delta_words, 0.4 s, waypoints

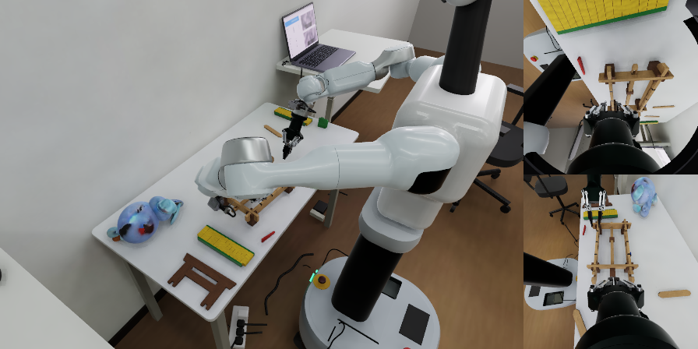R 94 851 1049, -30 89 -35, -76 0 65, 6. L -1 856 829, 50 71 50, -71 0 71, 24. Camera 962, 0 67 74, 100 0 0

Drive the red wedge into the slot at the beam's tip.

R right 1 away 3 tipaway 0 close 1 L left 6 down 7 near 100 tipaway 1 cw 1 close 1
